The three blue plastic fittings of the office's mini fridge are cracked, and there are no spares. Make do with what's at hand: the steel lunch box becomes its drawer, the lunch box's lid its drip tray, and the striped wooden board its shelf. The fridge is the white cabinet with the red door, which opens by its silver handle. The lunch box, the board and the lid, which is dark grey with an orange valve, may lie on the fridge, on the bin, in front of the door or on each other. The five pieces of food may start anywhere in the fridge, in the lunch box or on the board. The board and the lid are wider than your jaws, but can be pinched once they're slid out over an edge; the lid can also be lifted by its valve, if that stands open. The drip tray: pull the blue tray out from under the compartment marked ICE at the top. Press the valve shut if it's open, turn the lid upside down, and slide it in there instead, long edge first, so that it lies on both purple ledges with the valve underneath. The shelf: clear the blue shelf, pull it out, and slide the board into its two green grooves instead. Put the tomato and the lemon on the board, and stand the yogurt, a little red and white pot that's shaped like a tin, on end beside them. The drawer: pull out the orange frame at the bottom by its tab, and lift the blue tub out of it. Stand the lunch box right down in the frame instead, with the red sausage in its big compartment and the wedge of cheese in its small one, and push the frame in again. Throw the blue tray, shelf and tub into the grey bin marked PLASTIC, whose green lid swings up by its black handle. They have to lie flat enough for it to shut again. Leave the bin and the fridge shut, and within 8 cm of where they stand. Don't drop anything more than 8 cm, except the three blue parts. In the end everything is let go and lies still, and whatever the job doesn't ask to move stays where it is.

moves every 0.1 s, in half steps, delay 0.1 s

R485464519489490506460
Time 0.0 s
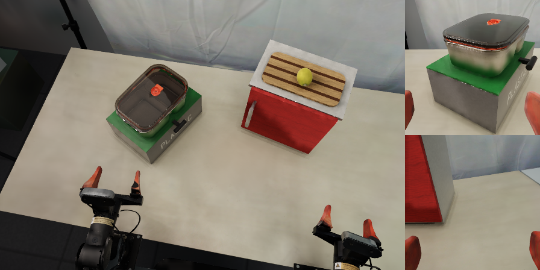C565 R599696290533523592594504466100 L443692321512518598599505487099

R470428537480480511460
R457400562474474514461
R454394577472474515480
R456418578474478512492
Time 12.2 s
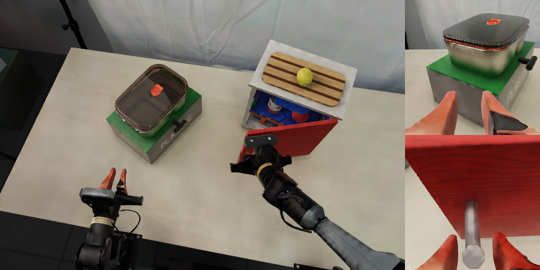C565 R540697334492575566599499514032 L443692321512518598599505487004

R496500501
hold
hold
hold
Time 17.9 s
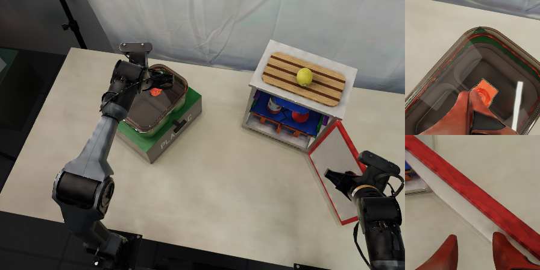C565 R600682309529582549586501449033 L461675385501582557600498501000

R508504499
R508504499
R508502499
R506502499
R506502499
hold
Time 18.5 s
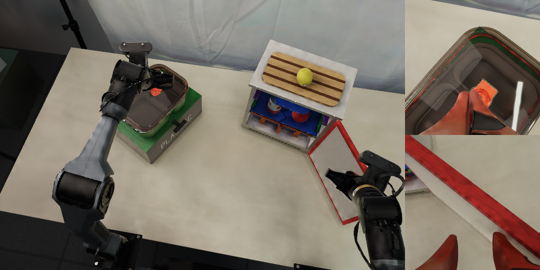C565 R601682309529582549585500448033 L461675385501582557600498501000

hold
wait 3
R474484500502494498500
R448470503501488496500
R442466504503488495500
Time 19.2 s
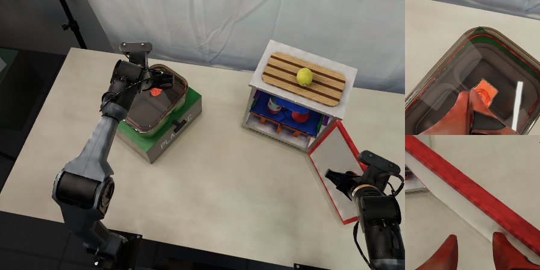C565 R599681309530582548587497450033 L461675385501582557600498501000

R451474524507480493500
R458488543511470490500
R459496559512460486500
R457500570514452486500
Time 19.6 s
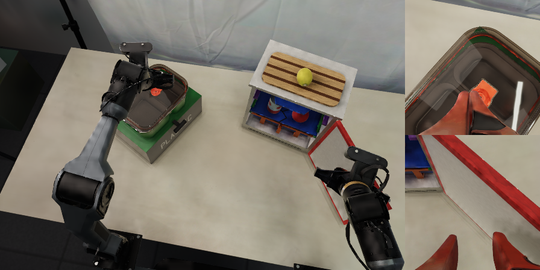C565 R593678314529579555592494461033 L461675385501582557600498501000

R454504568514452484500
R452506565514452484500
R451506561515452483500
R449504559515452483500
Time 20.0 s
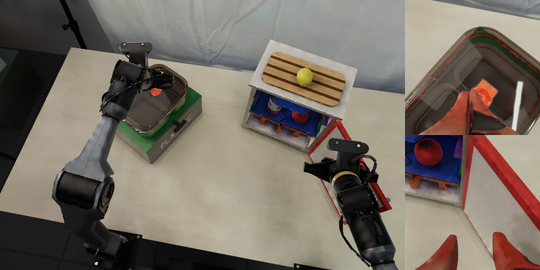C565 R588680324521572566598486485033 L461675385501582557600498501000

R447502557517452481500
R444502556517454481500
R441502550517454483500
R439502549519454483500
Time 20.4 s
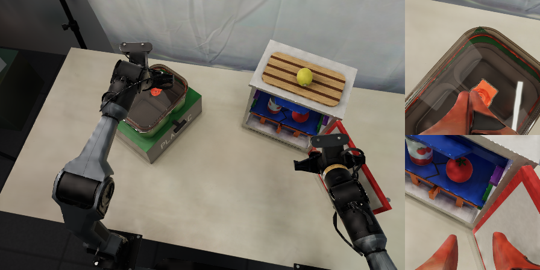C565 R582681333512565575596474507033 L461675385501582557600498501000

R438500545519454483500
R436498541521456482500
R435498537521456482500
R435498533521456482500
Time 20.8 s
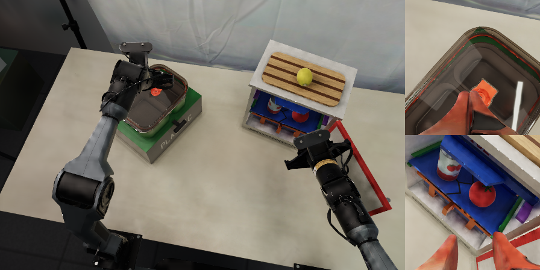C565 R574682341500557582589462526033 L461675385501582557600498501000

R432496531523456482500
R430496528524458484500
R427494524524460486500
R427494522526458484500
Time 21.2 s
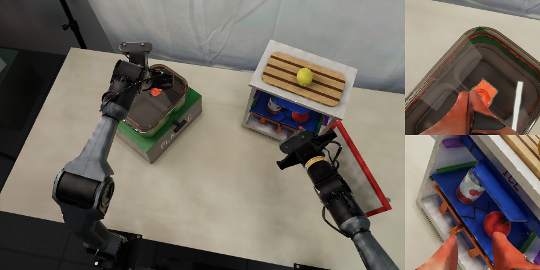C565 R566683346487549586576449540033 L461675385501582557600498501000

R424492519528458483500
R420492517530460483500
R415490516530462483500
R415488516530464485500
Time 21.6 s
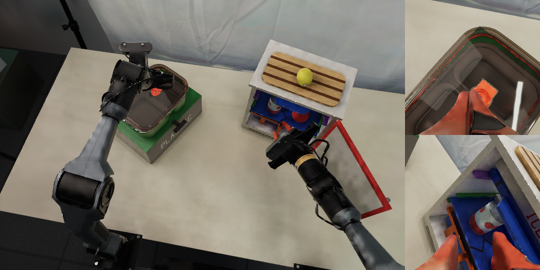C565 R555684350473540588557433548033 L461675385501582557600498501000

R411486515530466487500
R407484513532466487500
R401484514530470487500
R401480514528474487500
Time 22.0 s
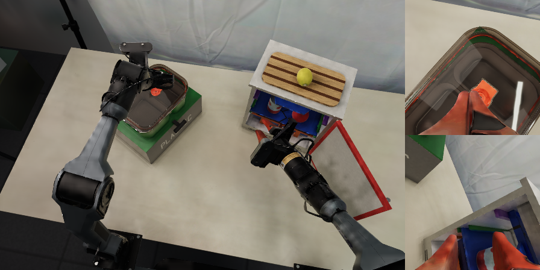C565 R542685352459532586538421548033 L461675385501582557600498501000

R411480513525480490500
R413482510525484490500
R410486509523484490500
R408488507523484490500
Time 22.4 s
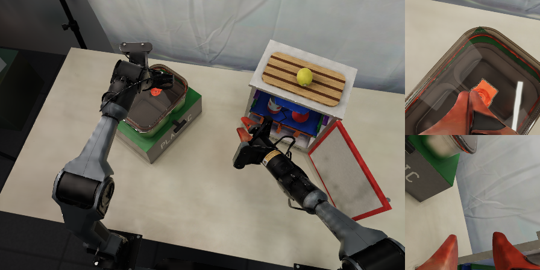C565 R527686354452527583523412542033 L461675385501582557600498501000

R405492503523484490500
R404494498525486490500
R406494495525488490500
R408496493524488488500
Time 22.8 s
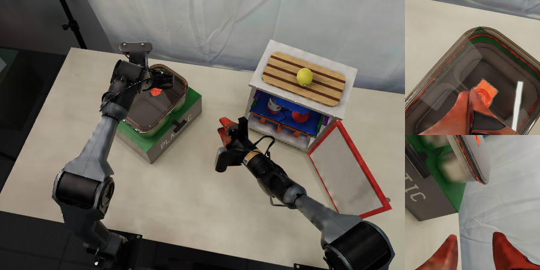C565 R513689354446524581510406534033 L461675385501582557600498501000

R409500489524490488500
R415500488522492488500
R440494490517496493500
R452492490513496496500
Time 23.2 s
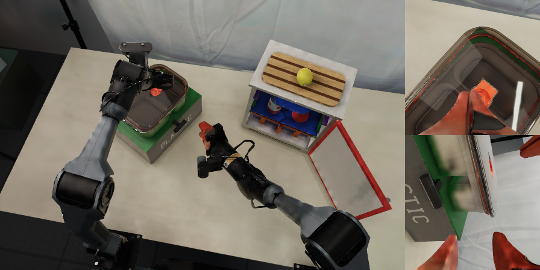C565 R499693352443522579497403524033 L461675385501582557600498501000

R456492489512498498500
R458492489512498498500
R462492488510498500500
R466490489510498500500
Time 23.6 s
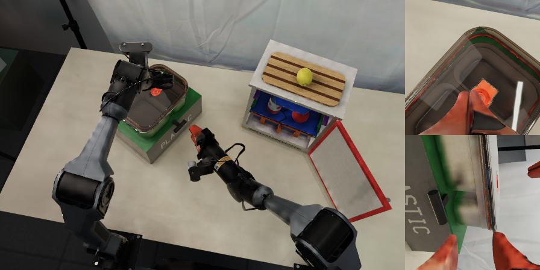C565 R494695351442521579491402519033 L461675385501582557600498501000

R472486492509500503500
R475486494507500503500
R477484494507500505500
R477486494507500505500
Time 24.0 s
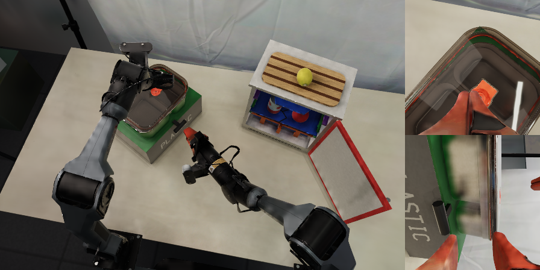C565 R490696350441520578487402516033 L461675385501582557600498501000

R478486491507500503500
R483484493505502505500
R487480496503502508500
R491478497501502508500
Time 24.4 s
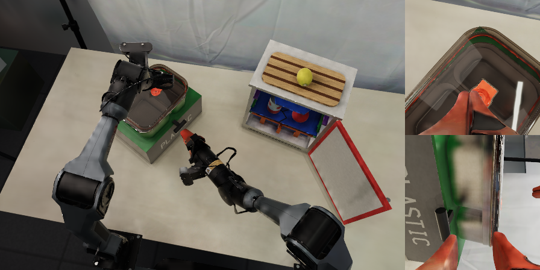C565 R488697350441520578485402514033 L461675385501582557600498501000

R493478497501502508500
R493480497501502508500
R493480497501502508500
R494482499501502508500
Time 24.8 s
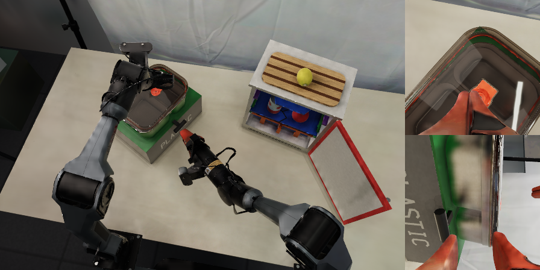C565 R488696350441519579486402514033 L461675385501582557600498501000

R496484499501502506500
R498488498
R500492500
R500494500
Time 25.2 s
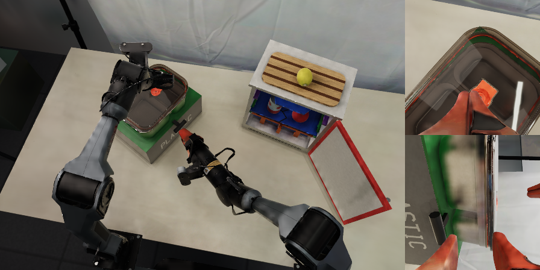C565 R487695350441518579489402514033 L461675385501582557600498501000

R500496500
hold
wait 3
L489528506
L480550511
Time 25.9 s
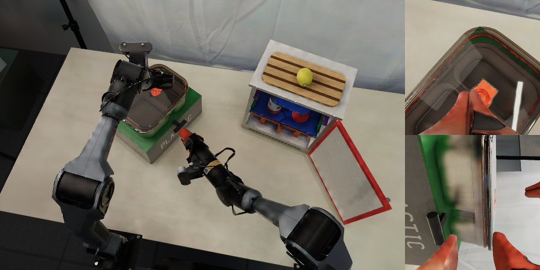C565 R487694350441517579489402513033 L461675385501582557600498501000

L476562514
L478550514
L484542511
L487536508
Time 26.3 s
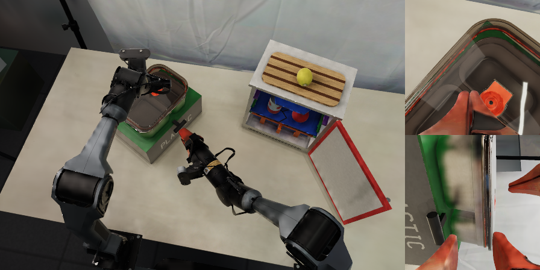C565 R487694350441517579489402513033 L457684387500583556600499501000

L489534506
L491532506
L493526505
L494524503
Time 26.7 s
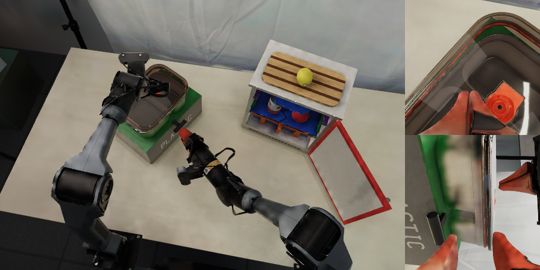C565 R487694350441517579489402513033 L456688388500582557600499501000

L496524503
L496524501
L496524501
L496520501
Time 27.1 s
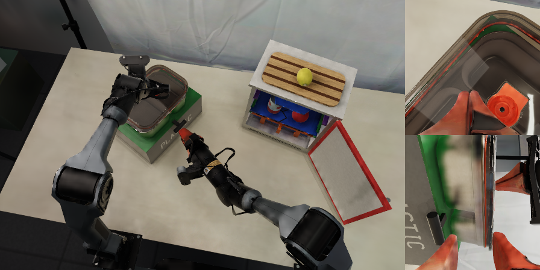C565 R487694350441517579489402513033 L456690388501582558600498500000

L495520497
L495520495
L495520495
L495520493
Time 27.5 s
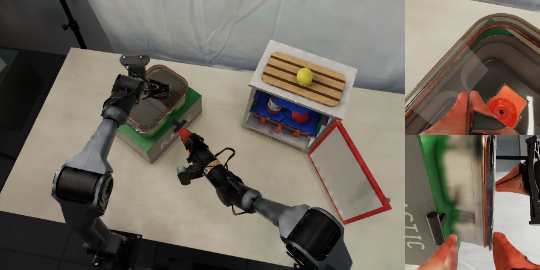C565 R487694350441517579489402513033 L457690389502581558600498500000

L495520493
L495520493
L495518493
L495518493494498503500
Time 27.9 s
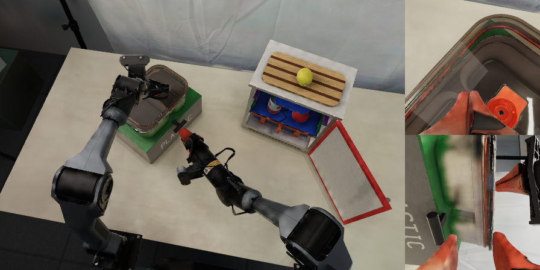C565 R487694350441517579489402513033 L457690389502581559600498500000

L495518493494498503500
L506518487494500501500
L519518479494500501500
L528518473492500501500
L537518466492498501500
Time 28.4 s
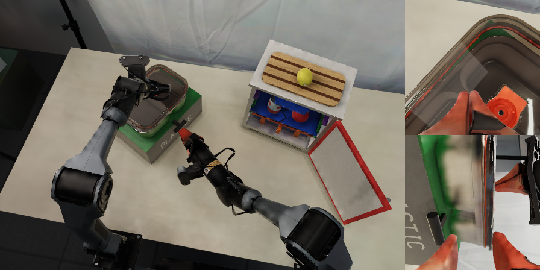C565 R487694350441517579489402513033 L457690388501580560600498500000

L541516463492500501500
L543512465492500501500
L533498468492500501500
L528486471494500501500
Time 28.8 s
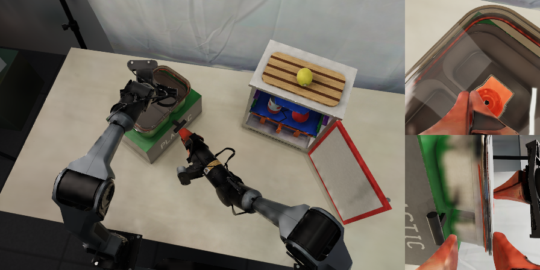C565 R487694350441517579489402513033 L463691385501581559600498500000

L502458475
L482432479
L459404482
L441382485
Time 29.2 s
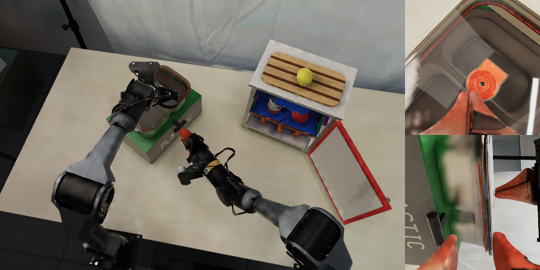C565 R487694350441517579489402513033 L461686381499584554600500501000

L456408489506500497500
L481442493
L499468496
L506474499506502497500
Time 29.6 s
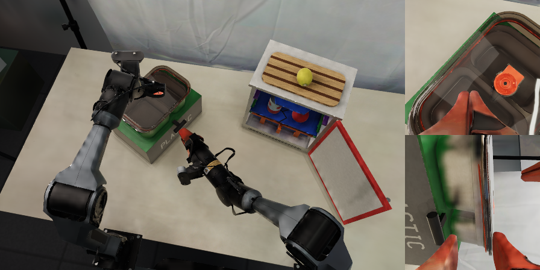C565 R487694350441517579489402513033 L455678379499584554600500502000

L506474501506502497500
L506474501506502497500
L506476501506502497500
L504484499
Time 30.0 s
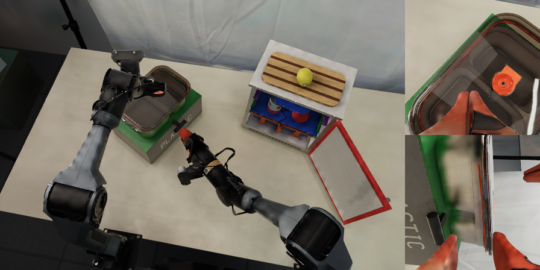C565 R487694350441517579489402513033 L455676379500583556600499501000

L502490500
hold
hold
hold
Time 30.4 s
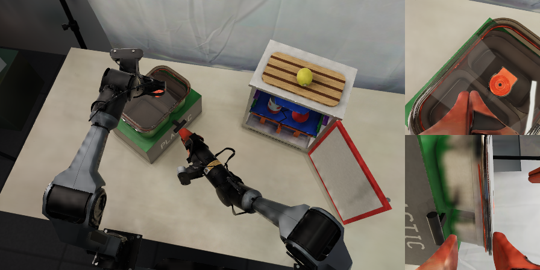C565 R487694350441517579489402513033 L455674379501582557600499501000

hold
R490494528507490505495
R481488556514482510495
R479490560514480510493
R480498562513480508493
R479500556511480506495
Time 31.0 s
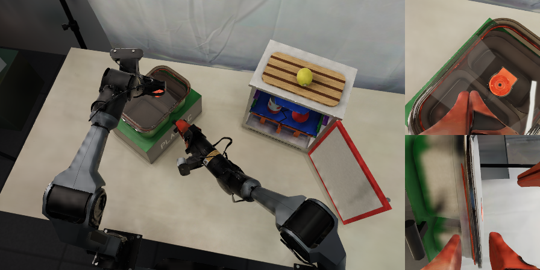C565 R484691358434508574495400506023 L455674379501582557600499501000

R480500552511480506500
R485504543509484505500
R487506534507488503500
R486508529504492501500
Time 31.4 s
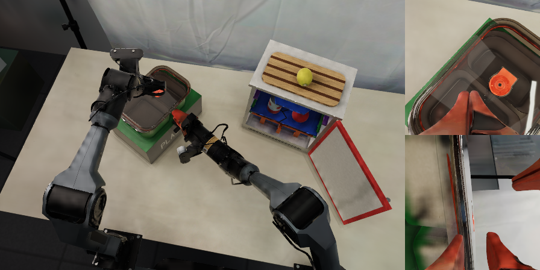C565 R481690366427501568499400500022 L455674379501582557600499501000

R490508524
R491508520
R493512517500498498500
R493516517
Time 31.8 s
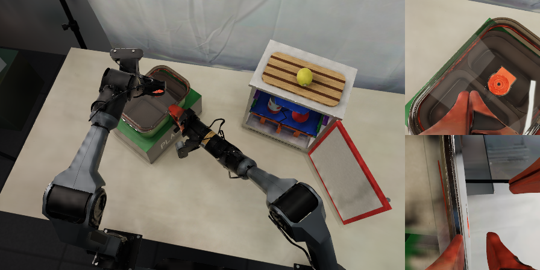C565 R478689368425498566501400498022 L455674379501582557600499501000

R491516520
R493518517
R498518512
R501520508
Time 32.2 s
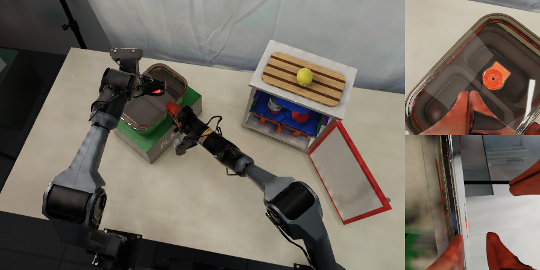C565 R477689370425498566502400498021 L455674379501582557600499501000

R501520508
R501520506
R503520506
R503518506
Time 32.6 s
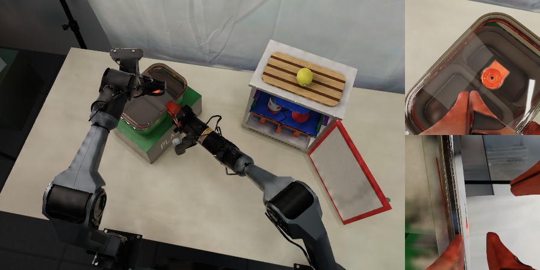C565 R477690370425498566501400498021 L456674379501582557600499501000

R503512504
R503504504
hold
hold
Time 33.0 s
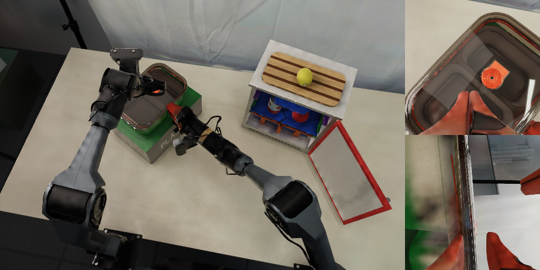C565 R477692371425500566499400499021 L456674379501582557600499501000

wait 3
R500498500502500500494
R500498500502500500494
R500500500500500500490
R500500498502500500491
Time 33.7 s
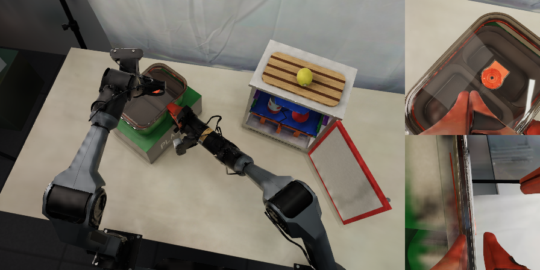C565 R477692371425500566499400499012 L456674379501582557600499501000

R500498500502500500493
R500498498502500502495
hold
hold
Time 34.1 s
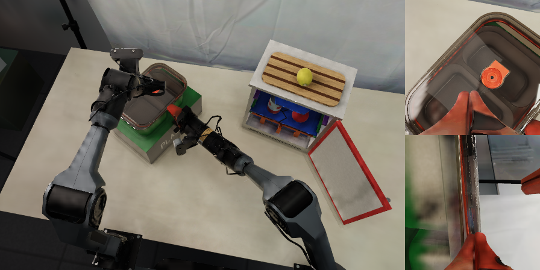C565 R477692371425500566499400499000 L456674379501582557600499501000

hold
R504488497500500500504
R505480495
R516482487
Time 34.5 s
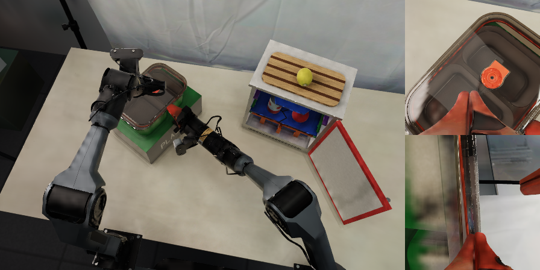C565 R477691371425500566499400498000 L456674379501582557600499501000

R525484480
R522490484
R520498485
R520500487
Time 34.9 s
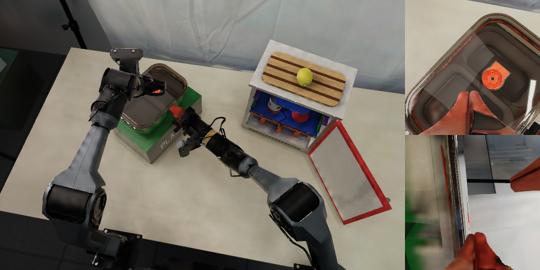C565 R480689368425500566499400499000 L456674379501582557600499501000

R520500485
R516498487
R513502492
R509506494
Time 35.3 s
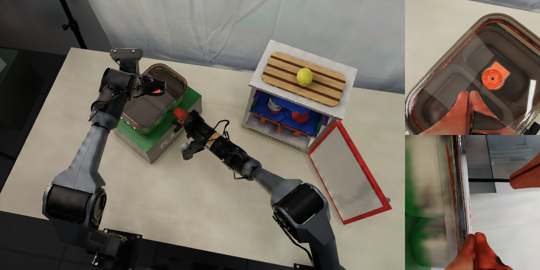C565 R482690366425500566499400499000 L456674379501582557600499501000

R507512495
R505510495
R504508497
R502508500
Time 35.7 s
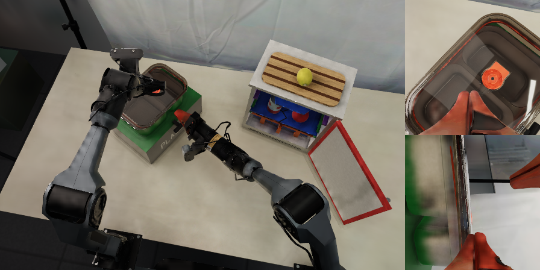C565 R483690366425499566500400498000 L456674379501582557600499501000

R502506500
R502508500
R502508500
R502506500
R502506500
R502504502
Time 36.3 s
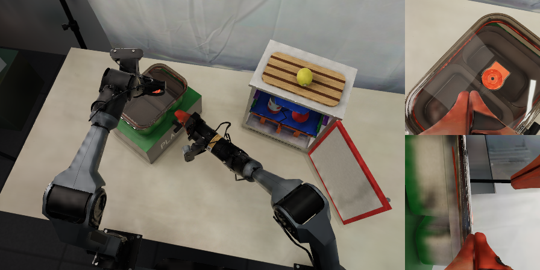C565 R483691366425499566499400498000 L456674379501582557600499501000

hold
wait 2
R508502501498500500536 L499530496500510500500
R514502500498500498536 L497560494500520502500
R516500497498500498524 L497576494500526502500
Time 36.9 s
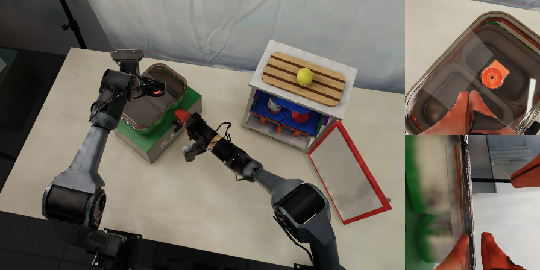C565 R484692366425501567499400499031 L456678379503583556600499496000

R517494503500500498505 L497576496502524500500
R516490512500500498500 L498570498502520500500
R517490517 L498556500504512499500
R518490521498502498500 L498544502504506499500
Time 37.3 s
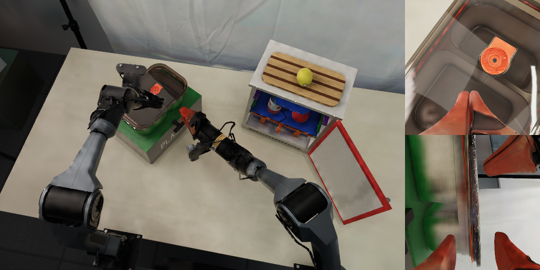C565 R488693368426502567497400501036 L456690378510583554599499484000

R516488524498502498500 L498526502
R514490524497502496500 L498516500
R514492524 L495518497
R514494524497500496500 L495518495
